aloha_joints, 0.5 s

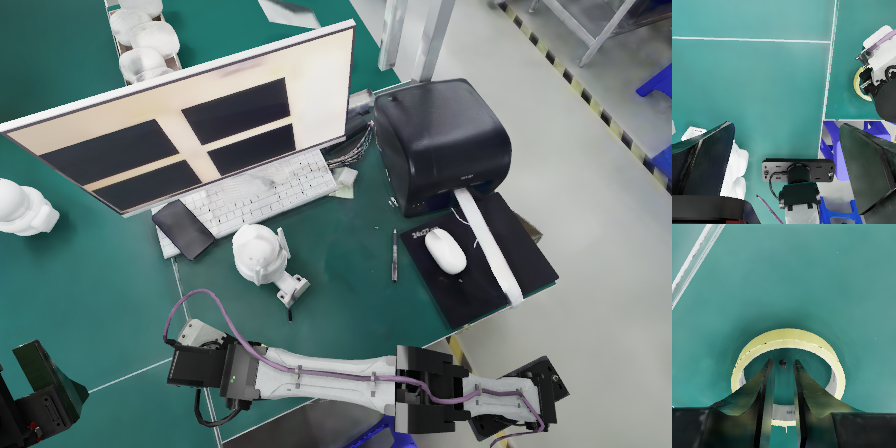R joints 62 144 126 -52 8 20, 264 160 18, 29 24 -93, 65 -76 1, 15. L joints 11 86 108 -85 5 9, 282 354 303, 46 0 -89, 0 -100 0, 87. Camera 172 9 806, 36 -16 -92, -39 -92 1
[0.188, 1.497, 1.879, -1.484, 0.087, 0.160, 1.00, 1.082, 2.519, 2.205, -0.903, 0.139, 0.342, 0.17]

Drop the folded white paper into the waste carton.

[0.188, 1.497, 1.879, -1.484, 0.087, 0.160, 1.00, 1.067, 2.380, 2.175, -0.911, 0.135, 0.354, 0.15]
